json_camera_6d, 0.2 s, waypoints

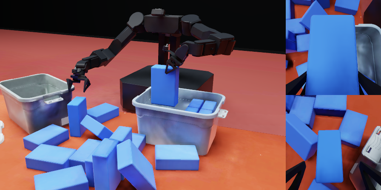R -422 -32 1821, -13 93 -35, -98 -7 18, 99. L 147 -138 1608, -51 70 50, 41 -31 86, 67. Camera 879, 0 -94 -34
{"right": {"position": [-0.422, -0.032, 1.821], "rotation": [-0.144, -0.362, -0.921, -0.981, -0.068, 0.180], "gripper": 0.099}, "left": {"position": [0.147, -0.138, 1.608], "rotation": [-0.751, -0.647, 0.130, 0.414, -0.309, 0.856], "gripper": 0.067}}

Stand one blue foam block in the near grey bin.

{"right": {"position": [-0.419, -0.023, 1.828], "rotation": [-0.148, -0.344, -0.927, -0.982, -0.064, 0.180], "gripper": 0.099}, "left": {"position": [0.152, -0.138, 1.603], "rotation": [-0.753, -0.648, 0.115, 0.397, -0.309, 0.864], "gripper": 0.026}}
